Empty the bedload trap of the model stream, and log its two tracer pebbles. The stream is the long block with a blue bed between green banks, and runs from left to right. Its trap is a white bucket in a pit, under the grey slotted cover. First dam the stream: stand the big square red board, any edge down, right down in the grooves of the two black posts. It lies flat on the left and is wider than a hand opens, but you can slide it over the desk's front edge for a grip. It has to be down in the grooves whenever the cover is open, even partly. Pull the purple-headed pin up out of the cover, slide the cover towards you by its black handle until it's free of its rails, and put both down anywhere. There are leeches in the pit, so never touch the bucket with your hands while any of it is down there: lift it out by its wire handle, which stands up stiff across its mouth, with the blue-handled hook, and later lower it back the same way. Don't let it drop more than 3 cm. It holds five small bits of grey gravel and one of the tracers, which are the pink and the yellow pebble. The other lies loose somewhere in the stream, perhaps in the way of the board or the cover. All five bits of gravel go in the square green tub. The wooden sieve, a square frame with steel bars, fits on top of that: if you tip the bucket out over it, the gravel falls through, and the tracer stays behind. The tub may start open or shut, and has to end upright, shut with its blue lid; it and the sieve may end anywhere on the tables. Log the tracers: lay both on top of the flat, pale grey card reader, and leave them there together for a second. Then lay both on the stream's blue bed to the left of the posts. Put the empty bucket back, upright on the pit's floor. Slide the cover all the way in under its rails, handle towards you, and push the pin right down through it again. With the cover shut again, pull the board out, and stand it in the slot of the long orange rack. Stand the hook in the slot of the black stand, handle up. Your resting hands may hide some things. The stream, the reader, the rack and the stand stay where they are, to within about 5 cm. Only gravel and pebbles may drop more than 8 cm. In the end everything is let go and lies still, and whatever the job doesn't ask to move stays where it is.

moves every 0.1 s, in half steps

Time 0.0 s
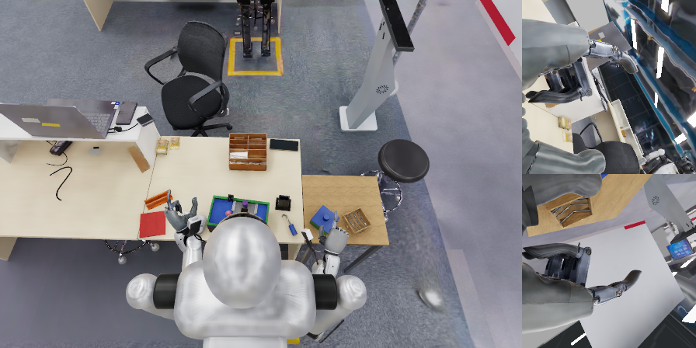C561 R577809361503552585544422545097e546795263 L429766371531481593576564488092e437798276

L507496505500504500500e497502503
L525484518502516501500e487504514
L552468531504532502500e473506532
L580456542502546505500e462508547
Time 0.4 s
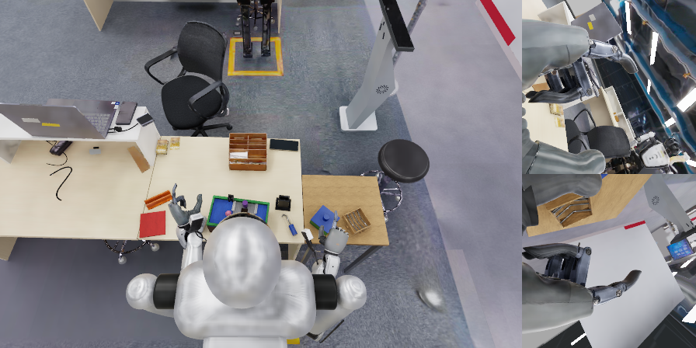C561 R577809361503552585544422545097e546795263 L437763375546481587573564476092e433798280

L606450542499556513500e449506561
L628450536497564523500e440502572
L645464522492568534500e432494581
L650488507486566546500e425486587
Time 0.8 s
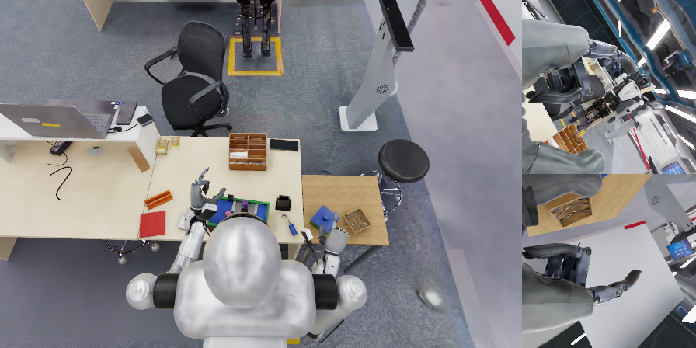C561 R577809361503552585544422545097e546795263 L465756381583499556540572443092e421798294

L642522490482562560500e420474587
L621556479481556573500e418464587
L588590473480544581500e418454582
L545618476482532586500e420446574
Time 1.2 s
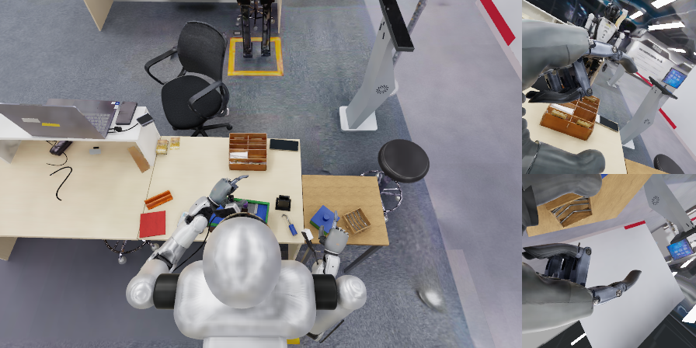C561 R577809361503552585544422545097e546795263 L488771376583552519476564427092e405791311

L499634482483524589500e424440565
L458634492486512588500e428438554
L428622501490504583500e435440544
L413602505492502573500e446444533
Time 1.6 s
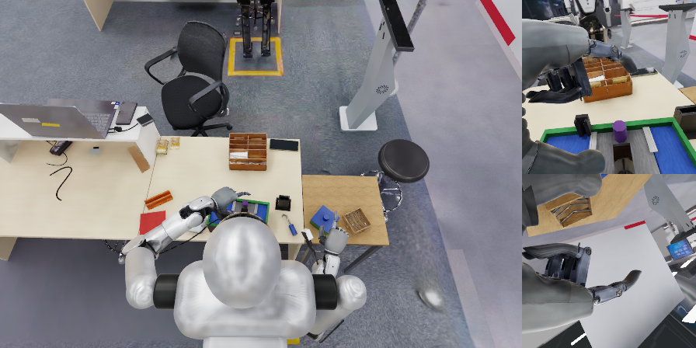C561 R577809361503552585544422545097e546795263 L481797374543590505442532425092e392780320

L412576507494498559500e457452523
L424552508496496544500e468464514
L454528506498498525500e481478509
L481508505500498509500e492490503
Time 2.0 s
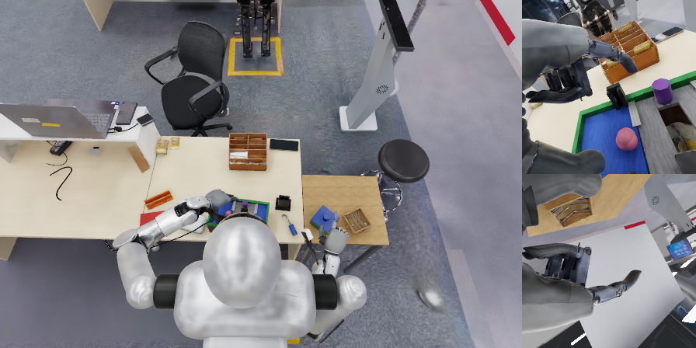C561 R577809361503552585544422545097e546795263 L467809375512599502436509423092e385773324

L495502502
hold
hold
hold
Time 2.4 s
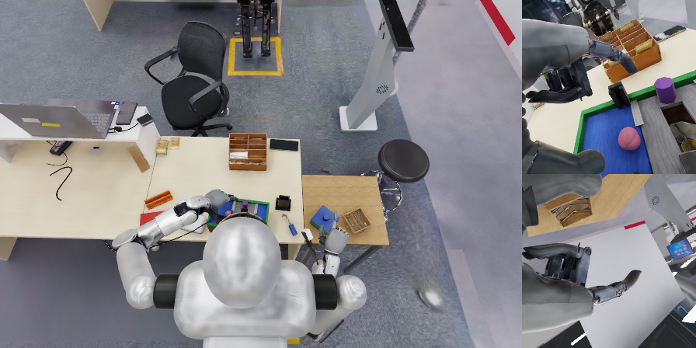C561 R577809361503552585544422545097e546795263 L466809375511599502437509423092e385773324

L500506500500500500483
L500514500500500500483
L498518499500500500477
L499520497500502500484
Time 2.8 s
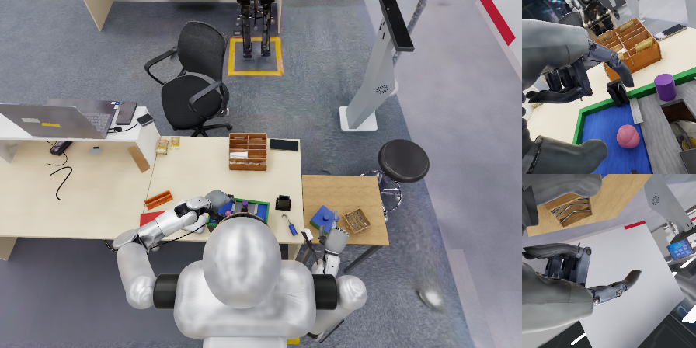C561 R577809361503552585544422545097e546795263 L466811375511599503437509423063e385773323

L498520499500502500478
L500520500497500501483
L501512498497500501495
L501504498
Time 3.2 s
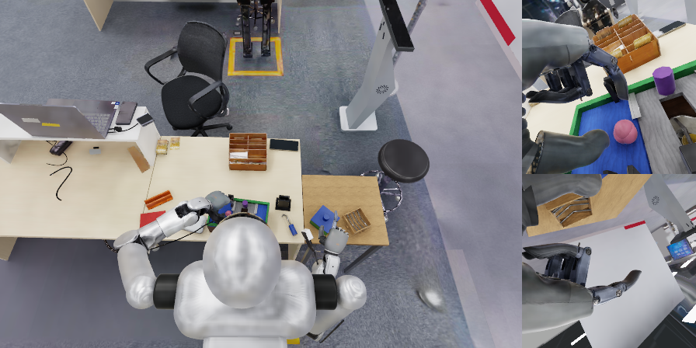C561 R577809361503552585544422545097e546795263 L466814376511599502436509423042e386774323

L501514498
L501526498
L502530496
L501528498
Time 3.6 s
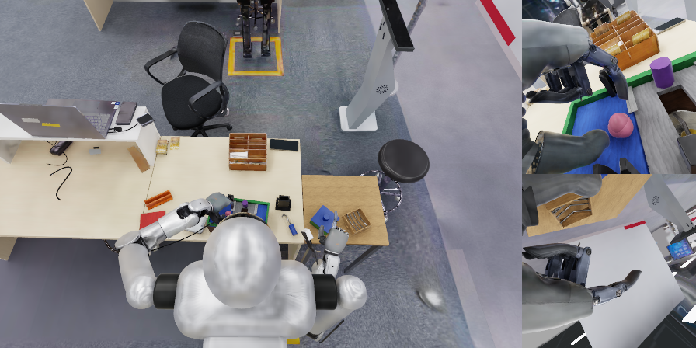C561 R577809361503552585544422545097e546795263 L466817376511599502436509423042e386775323

L501530498
L499528497
L500516496500500500460
L501506498500500500460
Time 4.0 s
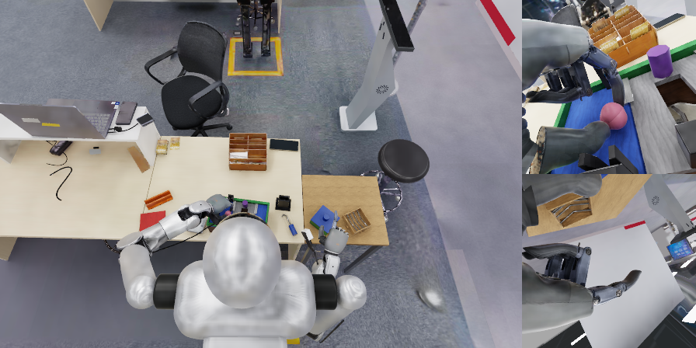C561 R577809361503552585544422545097e546795263 L466822376511599502436509423026e387776322

L501504498500500500479
L501502498500500500479
L501502498500500500479
L496470498
L491440500
L464434508500496500490
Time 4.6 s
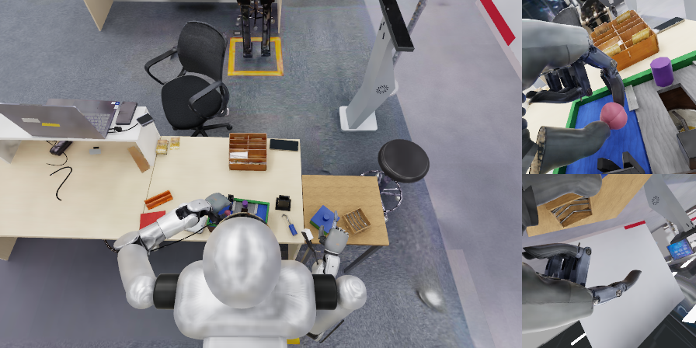C561 R577809361503552585544422545097e546795263 L464815375511599501436508423026e384774322

L440446507499494502490
L428452505496492505490
L430452506497492503490
L458470506
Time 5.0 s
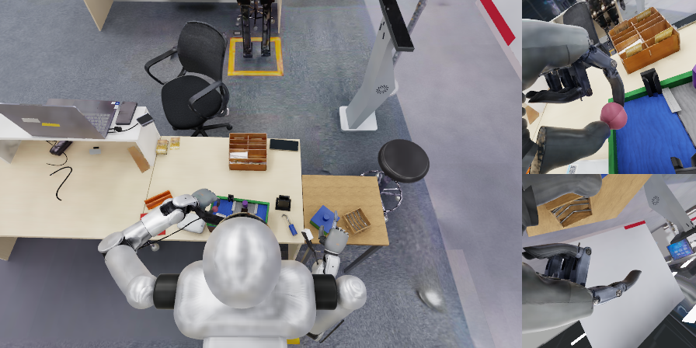C561 R577809361503552585544422545097e546795263 L452806375509600499440505420026e375768320

L486490503
hold
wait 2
L486510507500498500490e498502495
L449542521498492499490e491510481
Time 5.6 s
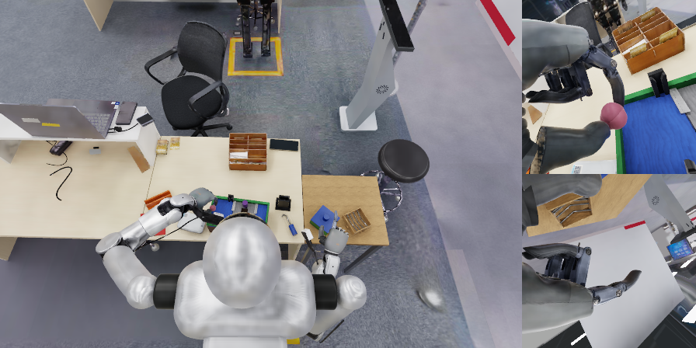C561 R577809361503552585544422545097e546795263 L449807377510600500441505420026e374768318

L401586527493486501490e485518460
L363618514489484506490e481522448
L346624492490486509490e480520445
L360610471489490510490e482514451
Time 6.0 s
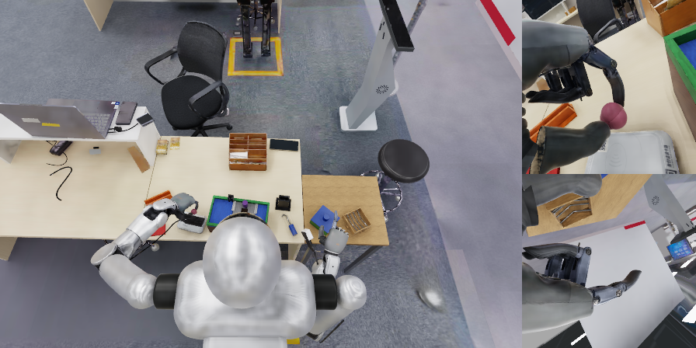C561 R577809361503552585544422545097e546795263 L422828379506600495448499415026e371771309

L404574469490494509490e488508467
L462530483496498505490e496504485
L492506494
hold
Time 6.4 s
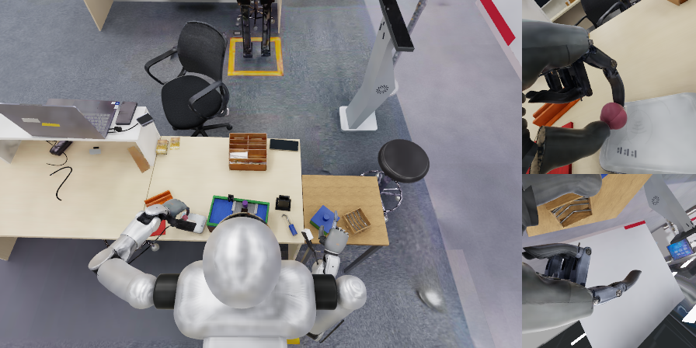C561 R577809361503552585544422545097e546795263 L414835376503600492450495414026e369772306

hold
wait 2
L500508500
L500514500
L503518499
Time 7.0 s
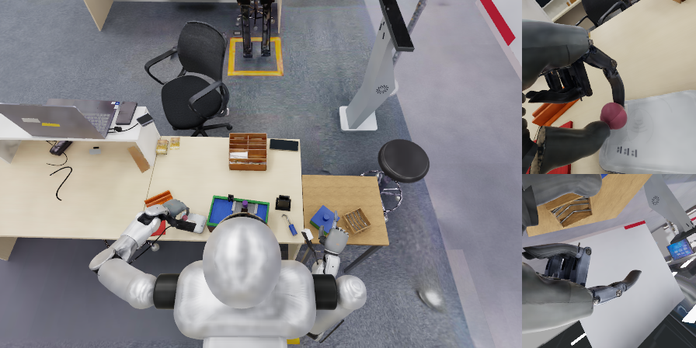C561 R577809361503552585544422545097e546795263 L413836376503600493450495414026e370773306

L505520498
L505520498
L504518495
L503512497
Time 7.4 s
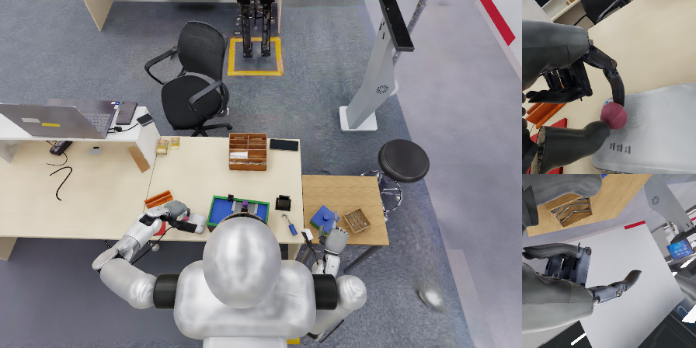C561 R577809361503552585544422545097e546795263 L413840376503600492450495414026e371774306

L503506497498500499519
L503502499498500499519
L503500499500500500512
hold
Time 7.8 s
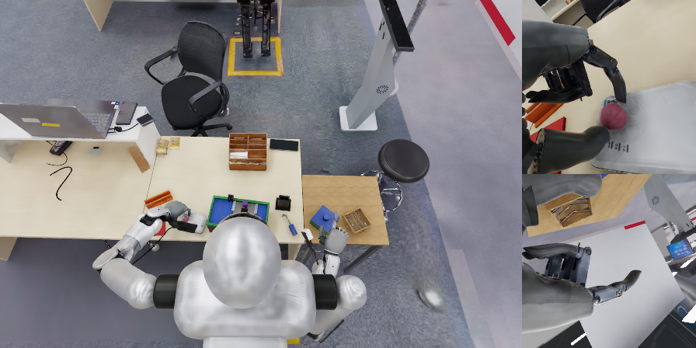C561 R577809361503552585544422545097e546795263 L414840376503600492450495414034e372774306

hold
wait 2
L501474498
L500446500
L497458503500500500540
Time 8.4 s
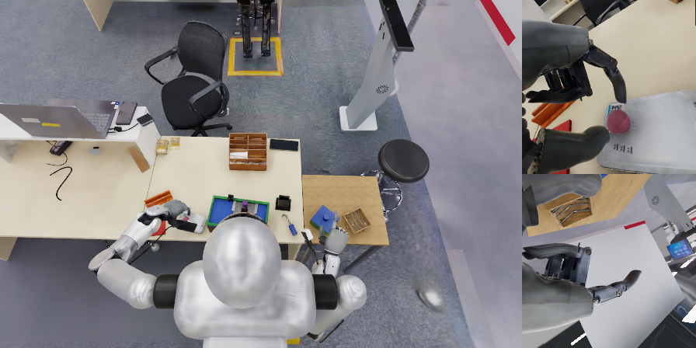C561 R577809361503552585544422545097e546795263 L414834375503600491450494414044e369772305

L496484505502500501540
L498496504502500501533
L498498504500500500519
L498498504500500500510
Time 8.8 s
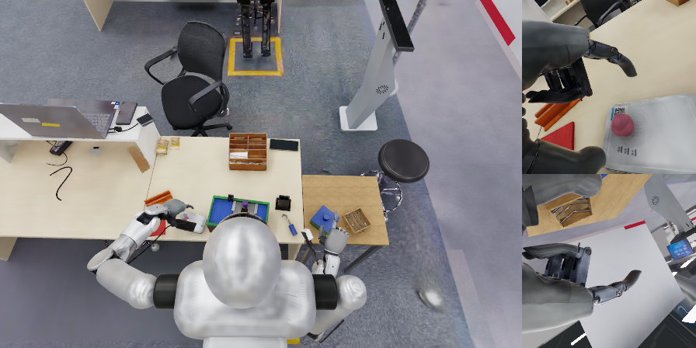C561 R577809361503552585544422545097e546795263 L414833375503600491450494414085e369772305

L499498502
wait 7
L492498508499492497500e499502497
L470498519496472494500e501506492
L441500531489446486500e501510483
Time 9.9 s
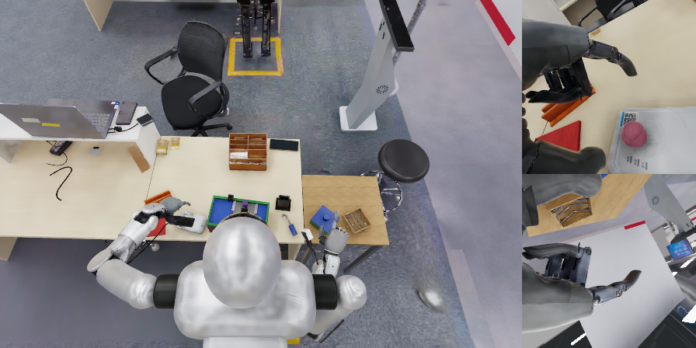C561 R577809361503552585544422545097e546795263 L409832379508599491463494407086e369772304

L413506530482428481500e503514477
L392512518477418479500e502518470
L383518499472414475500e503518469
L386524481471418472500e501516468
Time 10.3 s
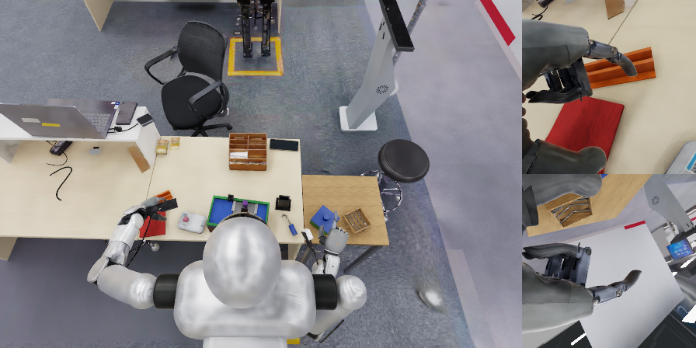C561 R577809361503552585544422545097e546795263 L386834382533594486520479404086e369775299

L403526468473430473500e502514470
L428522464477448477500e502512475
L459516473485470485500e503508484
L486508487494490493500e501504494
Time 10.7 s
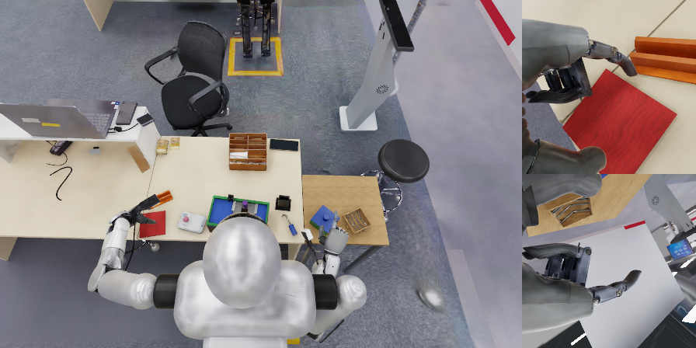C561 R577809361503552585544422545097e546795263 L373837377549586487545463419086e369777295

L500504496
L502502496
L502504496
L502502496
hold
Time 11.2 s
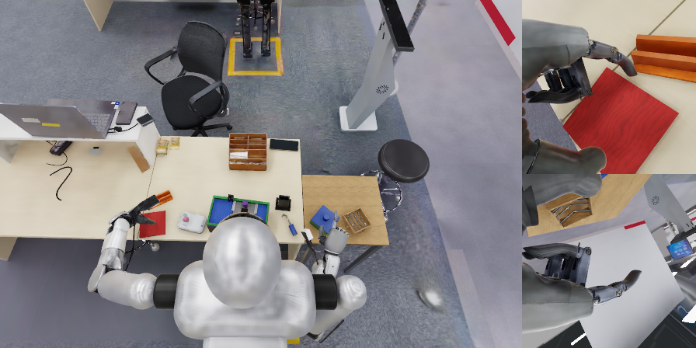C561 R577809361503552585544422545097e546795263 L373837377550586487545462419086e369777295

hold
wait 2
L500512500
L500522500
L504526502
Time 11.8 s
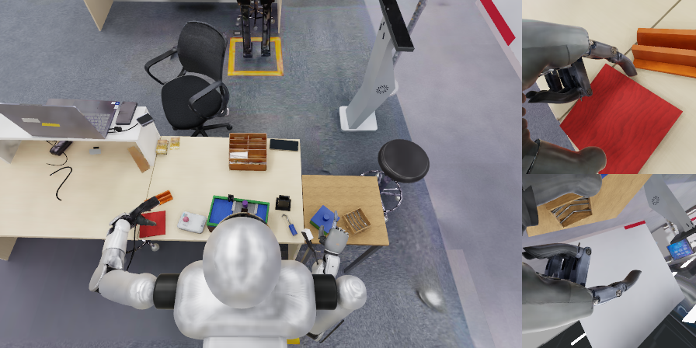C561 R577809361503552585544422545097e546795263 L373840376550586487545462419086e370778295

L504524502
L504520502
L503516503
L504508491
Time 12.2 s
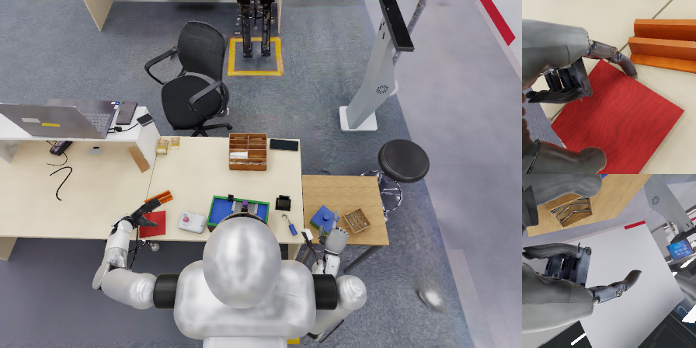C561 R577809361503552585544422545097e546795263 L373844376550586488545462419086e372779296

L504504476
L500504474
L499504471
L501504468
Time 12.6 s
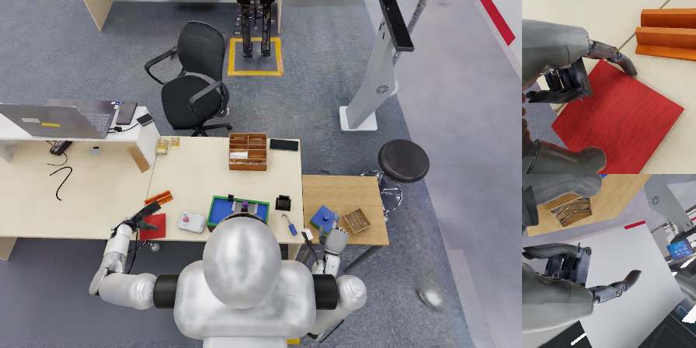C561 R577809361503552585544422545097e546795263 L374844372550586488545463419086e370779291

L501506472
L501506472
L501506468
L500508470
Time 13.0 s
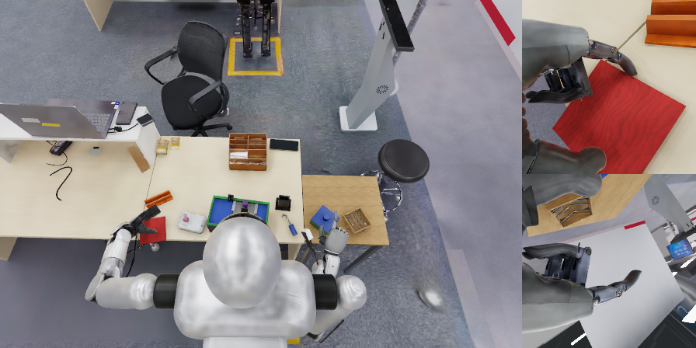C561 R577809361503552585544422545097e546795263 L374843367550586489545463419087e369778286

L501508468
L503508464
L501508468
L500488480
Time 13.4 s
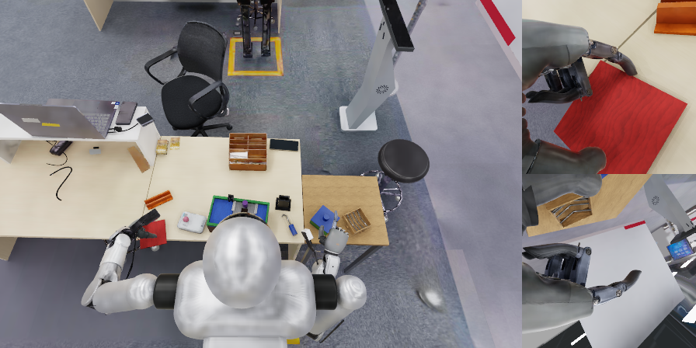C561 R577809361503552585544422545097e546795263 L375843362550586488545463419087e367777282

L500468489
L498464484498488490496
L498474471495474481500
L498482460495470476494
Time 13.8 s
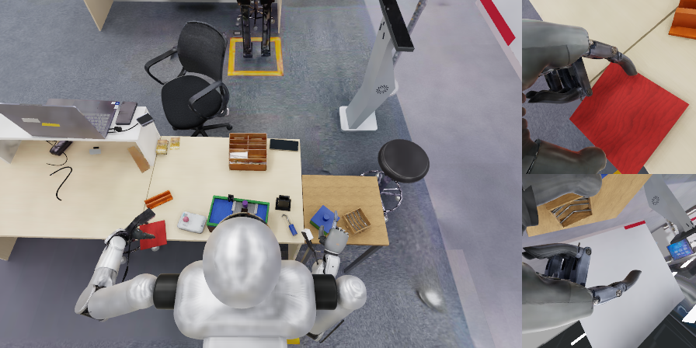C561 R577809361503552585544422545097e546795263 L374836358560580493550456426086e365775275

L500482461496472474494
L500484461495472476492
L499482462497472477494
L500482461496472474493e494478454
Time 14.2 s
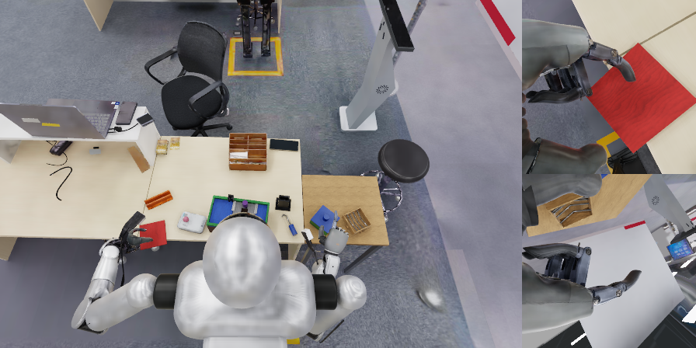C561 R577809361503552585544422545097e546795263 L374832352572569504555446436077e366774266

L500482461496470474495e491472457
L498482460494472478492
L498484460494472478494
L500482461495472476492
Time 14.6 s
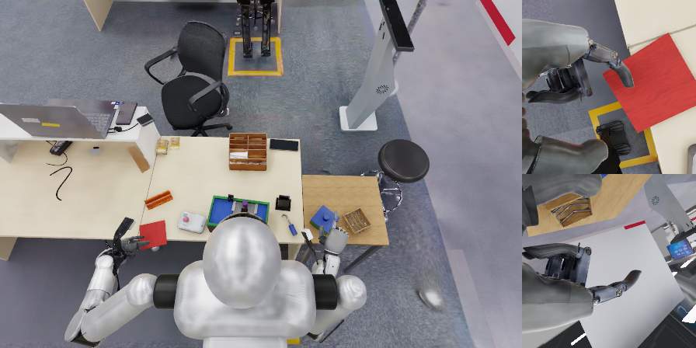C561 R577809361503552585544422545097e546795263 L374828345581555519557434450065e366770257

L500482461496470474494e493466460
L499482462496470474492e490458463
L499484458494474478494
L499480462495472476493
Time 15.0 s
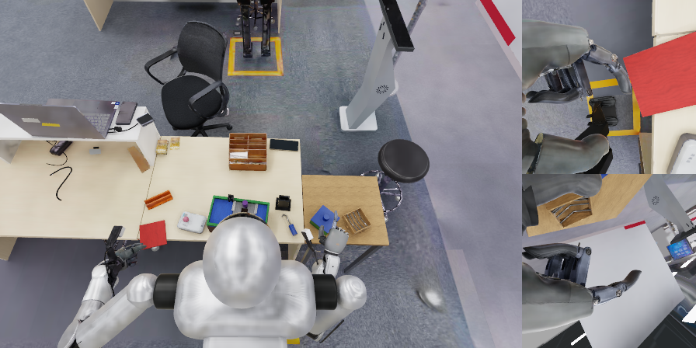C561 R577809361503552585544422545097e546795263 L374822337584538538551422465052e366764248

L500482461496470474495e506470461
L499480462498470475492e503464464
L500482461494474478494
L500490476497484488500
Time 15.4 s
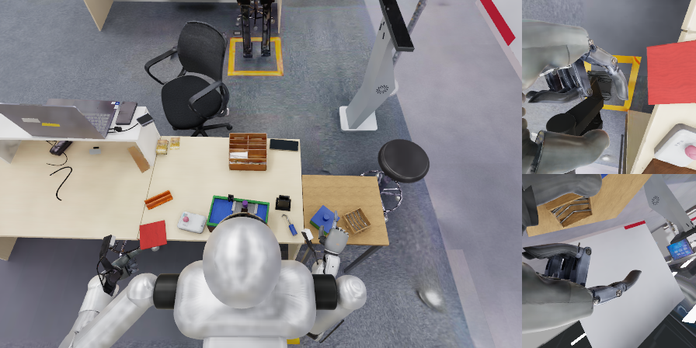C561 R577809361503552585544422545097e546795263 L374818330580525554543413476042e369759241

L500500489497494497500
hold
hold
hold
L491506500501494498500e507510499
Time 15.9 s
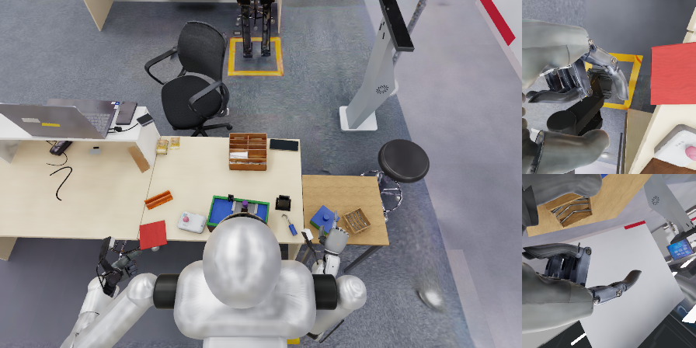C561 R577809361503552585544422545097e546795263 L374818330579525556543412478042e370760240

L472524505503480493500e525536498
L458550510504462486500e551570503
L465576515502448477500e573594512
L488594523502446466500e589606530
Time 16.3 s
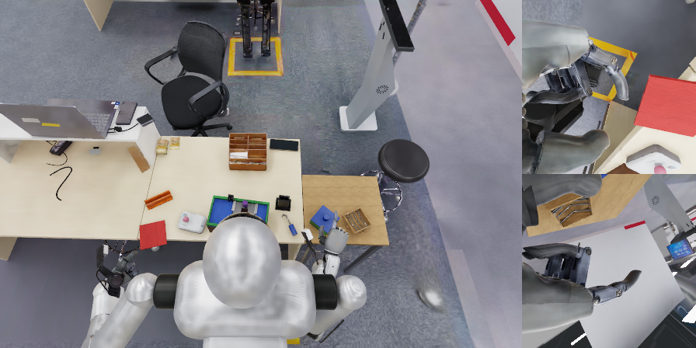C561 R577809361503552585544422545097e546795263 L366831331562516577537408490042e381773241

L522602534503450458500e595604548
L551598544501458457500e593590558
L564576548502472461500e577568558
L551544538502484475500e550540541
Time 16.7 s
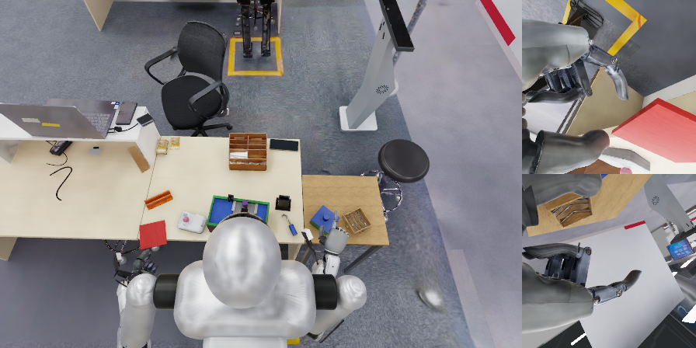C561 R577809361503552585544422545097e546795263 L374848337543502590514401496042e396789250

L524516519502494490500e520516520
L506502507
hold
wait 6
L499502513
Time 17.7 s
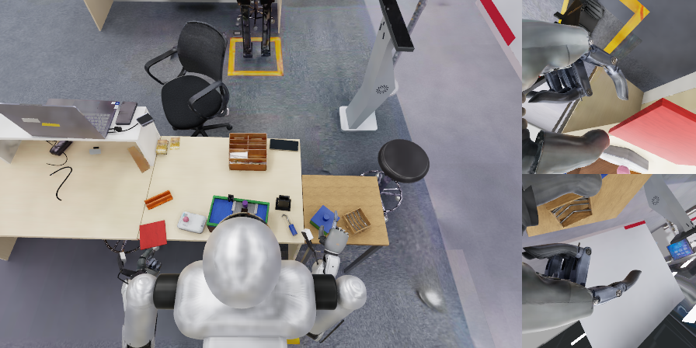C561 R577809361503552585544422545097e546795263 L377850339541500591510401496042e399791252

L496502524
L495502531
L496502520
L496502520e480498515
